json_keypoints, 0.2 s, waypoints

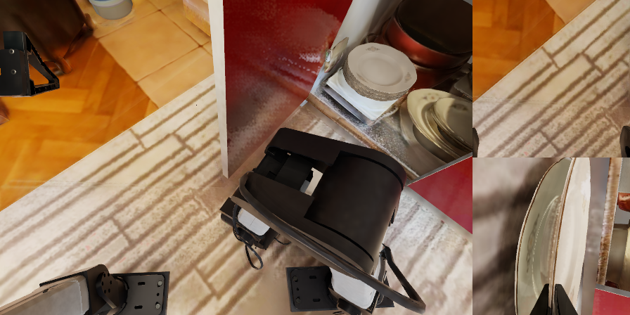R 215 -189 40, 61 -67 -43, 26 -34 90, 4. L 275 278 385, 48 0 -88, 2 -100 1, 98. Camera 50 -5 619, 42 -3 -91, -3 -100 2
{"right": {"points": [141.5, -109.2, 91.6, 211.8, -185.0, 29.5, 218.2, -193.1, 51.1]}, "left": {"points": [218.1, 278.1, 490.2, 276.3, 219.2, 385.2, 274.1, 337.3, 384.2]}}

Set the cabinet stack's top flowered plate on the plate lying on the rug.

{"right": {"points": [132.7, -119.7, 89.5, 203.3, -198.0, 31.4, 209.0, -203.8, 49.6]}, "left": {"points": [218.1, 278.1, 490.4, 276.4, 219.1, 385.4, 274.3, 337.3, 384.4]}}
